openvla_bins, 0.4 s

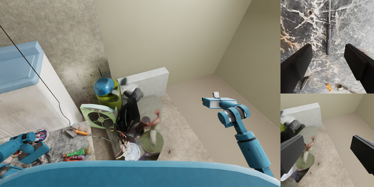R 441 38 849, 5 -13 99, 100 0 -5, 72. L -694 466 963, 1 67 74, 73 -52 45, 52. Base. Camera 1102, -1 -66 -75

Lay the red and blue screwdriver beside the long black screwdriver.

128 128 128 128 128 128 255 168 118 145 134 99 93 184 128 128 128
